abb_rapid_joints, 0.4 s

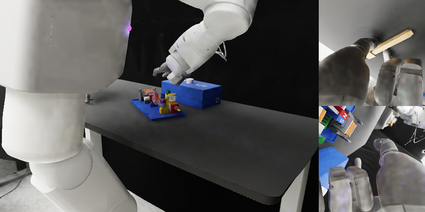R joints 70 -45 -10 96 -61 -19 -6, 416 6 138, -12 83 -55, -97 3 24, 46, tips -47 -71 198, -43 -127 198, -19 -80 97, 0 -82 92, 20 -87 81. L joints 101 -50 -76 80 -132 -54 23, 246 318 7, -15 -5 -99, 24 -97 1, 19, tips -41 86 194, -39 113 195, -17 78 100, 1 80 93, 21 82 84. Camera -416 -699 347, 73 62 -30, 65 -76 0
T_ROB_R: MoveAbsJ [70.1,-44.7,-9.9,95.9,-60.9,-18.8,-5.8], vmax, fine, tool0;
T_ROB_R: g_MoveTo 46.3;
T_ROB_R: Set_thumb [-46.5,-71.5,198.1];
T_ROB_R: Set_index [-43.0,-126.8,197.7];
T_ROB_R: Set_middle [-19.2,-79.8,96.6];
T_ROB_R: Set_ring [0.3,-82.0,92.4];
T_ROB_R: Set_little [20.0,-87.4,80.9];
T_ROB_L: MoveAbsJ [100.7,-49.8,-75.6,79.7,-132.2,-53.5,22.7], vmax, fine, tool0;
T_ROB_L: g_MoveTo 18.9;
T_ROB_L: Set_thumb [-40.9,86.4,193.5];
T_ROB_L: Set_index [-39.2,112.8,194.7];
T_ROB_L: Set_middle [-16.6,78.2,100.3];
T_ROB_L: Set_ring [1.2,79.6,93.0];
T_ROB_L: Set_little [20.8,82.4,84.1];

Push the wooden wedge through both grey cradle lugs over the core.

T_ROB_R: g_MoveTo 48.0;
T_ROB_R: Set_thumb [-46.4,-71.7,198.1];
T_ROB_R: Set_index [-42.8,-126.3,197.6];
T_ROB_R: Set_middle [-19.2,-79.9,96.5];
T_ROB_R: Set_little [20.0,-87.5,80.9];
T_ROB_L: MoveAbsJ [100.6,-50.4,-74.6,80.0,-132.7,-52.5,23.2], vmax, fine, tool0;
T_ROB_L: g_MoveTo 0.0;
T_ROB_L: Set_thumb [-37.6,92.3,189.8];
T_ROB_L: Set_index [-36.9,105.8,191.3];
T_ROB_L: Set_ring [1.2,79.7,92.9];
